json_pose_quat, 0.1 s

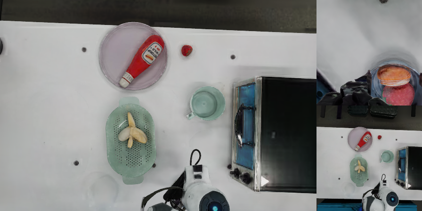R 254 -96 96, -13 6 -99, 74 -66 -14, 63. Camera 509 24 1058, 4 -3 -100, 2 -100 3
{"arm": {"position": [0.254, -0.096, 0.096], "rotation": [0.053, -0.909, -0.412, 0.047], "gripper": 0.063}}

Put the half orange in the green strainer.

{"arm": {"position": [0.244, -0.105, 0.093], "rotation": [0.056, -0.911, -0.406, 0.051]}}
